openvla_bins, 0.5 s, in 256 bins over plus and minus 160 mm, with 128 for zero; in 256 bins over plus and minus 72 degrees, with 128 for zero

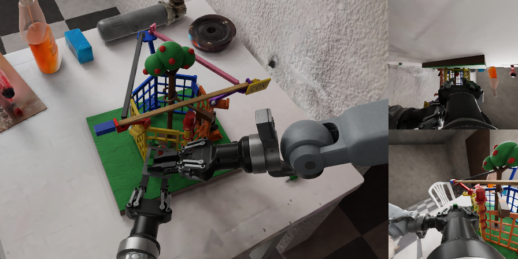R -79 68 780, -98 11 19, 7 -63 77, 18. L -82 97 871, 8 -67 74, -99 -12 0, 31. Camera 845, 8 -58 -81

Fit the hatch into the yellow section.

128 128 128 128 128 128 0 130 117 139 128 128 128 75
